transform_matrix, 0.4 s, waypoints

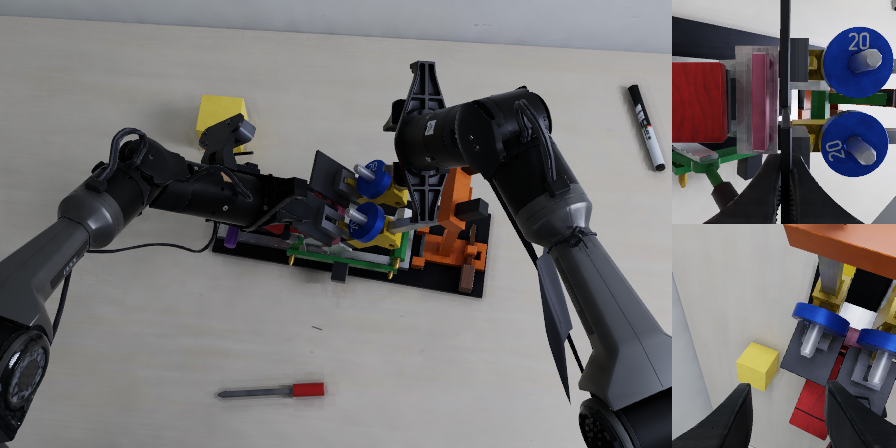R 414 -40 236, 37 37 -85, -90 -8 -42, 39. L 370 71 142, 21 -70 -69, -4 -71 71, 5. Camera -1 -14 951, 40 4 -91, 10 -99 0
right matrix: 0.225 -0.902 0.368 0.414 -0.927 -0.082 0.367 -0.040 -0.301 -0.424 -0.854 0.236; gripper: 0.039
left matrix: 0.977 -0.044 0.210 0.370 0.118 -0.708 -0.697 0.071 0.179 0.705 -0.686 0.142; gripper: 0.005

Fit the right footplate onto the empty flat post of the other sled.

right matrix: 0.223 -0.903 0.368 0.414 -0.927 -0.080 0.366 -0.040 -0.301 -0.423 -0.855 0.236; gripper: 0.040
left matrix: 0.977 -0.044 0.209 0.370 0.117 -0.708 -0.696 0.062 0.179 0.705 -0.687 0.133; gripper: 0.002
